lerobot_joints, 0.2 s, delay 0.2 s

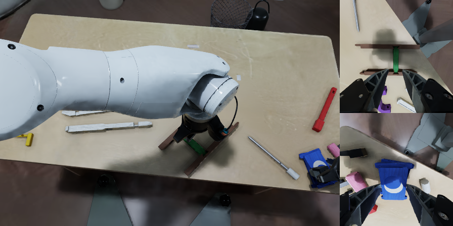R joints -5 -14 -28 -75 -120 -32 -33, 407 -470 30, 23 13 -97, -49 87 0, 53. L joints -14 -96 36 -69 -43 24 -57, 421 -89 110, 1 -1 -100, -81 58 -1, 31. Camera 181 -62 745, 41 7 -91, 17 -99 0
{"right_j1.pos": -5.2, "right_j2.pos": -13.8, "right_j3.pos": -28.2, "right_j4.pos": -75.4, "right_j5.pos": -119.7, "right_j6.pos": -32.3, "right_j7.pos": -32.6, "right_grip.pos": 68, "left_j1.pos": -14.1, "left_j2.pos": -96.1, "left_j3.pos": 36.4, "left_j4.pos": -69.5, "left_j5.pos": -43.2, "left_j6.pos": 23.9, "left_j7.pos": -57.3, "left_grip.pos": 40}

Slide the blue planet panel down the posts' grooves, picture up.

{"right_j1.pos": -1.4, "right_j2.pos": -10.9, "right_j3.pos": -27.4, "right_j4.pos": -78.6, "right_j5.pos": -122.7, "right_j6.pos": -36.3, "right_j7.pos": -35.0, "right_grip.pos": 17, "left_j1.pos": -14.1, "left_j2.pos": -96.1, "left_j3.pos": 36.4, "left_j4.pos": -69.5, "left_j5.pos": -43.2, "left_j6.pos": 23.9, "left_j7.pos": -57.3, "left_grip.pos": 41}
